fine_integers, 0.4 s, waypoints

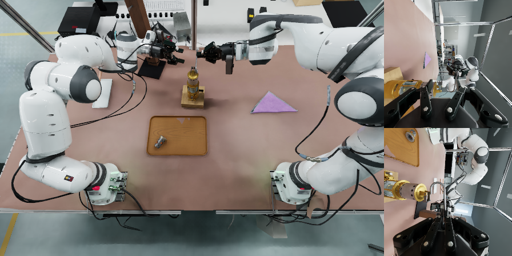R 565 -14 346, 10 98 -17, -11 18 98, 5. L 601 73 299, -30 -95 0, 0 0 100, 68. Camera -53 17 935, 35 1 -94, -1 -100 -1
56500,-1364,34603,-260,22976,19146,545,60114,7283,29904,15535,-2401,-2327,6772

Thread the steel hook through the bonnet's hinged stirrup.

58043,-44,35322,1260,21584,21534,0,60110,7285,29909,15536,-2396,-2332,6811
